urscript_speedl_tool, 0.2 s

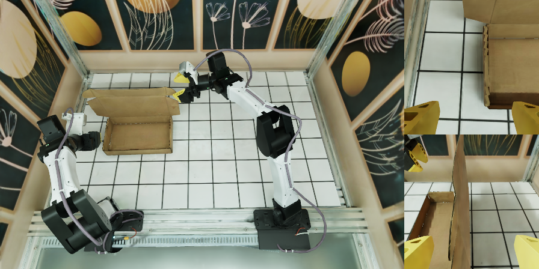R -97 727 610, -96 28 1, 0 -1 100, 68. L -427 804 438, -3 77 64, 100 1 4, 59. Camera 963, 0 87 49, 100 0 0

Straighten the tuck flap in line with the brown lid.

speedl(in_tool([-0.018, -0.022, -0.140, 0.00, -0.01, -0.01]), a=5) # right
rq_move(70) # right
speedl(in_tool([0.000, 0.000, 0.000, 0.00, 0.00, 0.00]), a=5) # left
rq_move(92) # left
